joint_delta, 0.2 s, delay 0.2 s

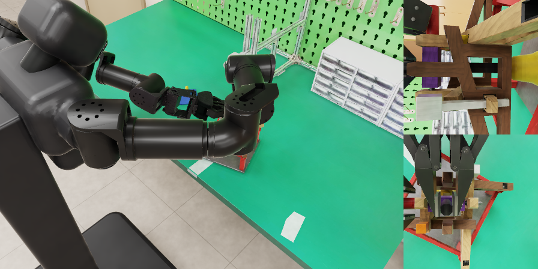R joints -90 -45 96 -92 -88 68 2, 499 -196 185, 17 20 -96, 74 -67 -1, 25. L joints -47 19 -77 -91 -122 -11 -29, 534 -153 206, 73 -63 -27, 65 76 -1, 13. Camera -202 -740 1057, 49 49 -72, 72 -70 1

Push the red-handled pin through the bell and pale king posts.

R500500500500500500500501 L528501490521448577515487
